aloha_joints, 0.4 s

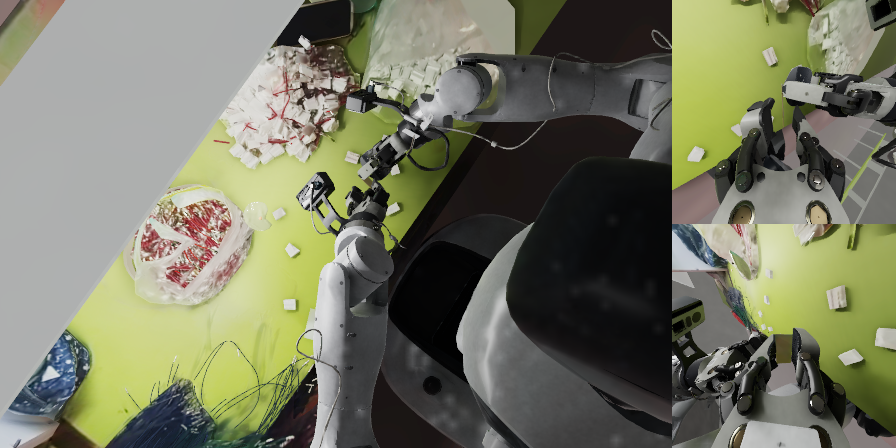R joints -84 -49 65 -108 7 21 44, 346 -82 81, 29 76 -58, -13 -57 -81, 22. L joints 58 -64 -31 -109 13 42 -42, 318 -56 95, 22 -59 -78, -17 -81 57, 23. Camera 296 98 1210, 4 -6 -100, -84 -54 0
[1.011, -1.114, -0.535, -1.901, 0.227, 0.733, -0.727, 0.19, -1.465, -0.850, 1.133, -1.882, 0.123, 0.362, 0.762, 0.18]

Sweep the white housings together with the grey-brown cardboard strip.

[1.025, -1.132, -0.536, -1.877, 0.230, 0.717, -0.718, 0.10, -1.464, -0.850, 1.133, -1.882, 0.123, 0.362, 0.762, 0.07]
